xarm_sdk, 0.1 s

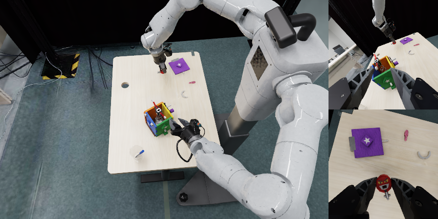R 366 -393 74, -23 0 -97, -19 98 5, 37. L 342 30 207, 39 -85 -37, -86 -19 -46, 41. Camera 428 470 1071, -4 -50 -86, -100 9 0
right.set_servo_cartesian([365.8, -393.1, 73.6, 177.2, -13.1, -168.4])
right.set_gripper_position(398)
left.set_servo_cartesian([341.7, 29.9, 206.5, -128.3, -53.8, -123.0])
left.set_gripper_position(442)

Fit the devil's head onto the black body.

right.set_servo_cartesian([360.0, -360.2, 84.5, 174.6, -13.5, -177.2])
right.set_gripper_position(0)
left.set_servo_cartesian([331.8, 30.8, 210.5, -125.7, -45.8, -128.9])
left.set_gripper_position(448)
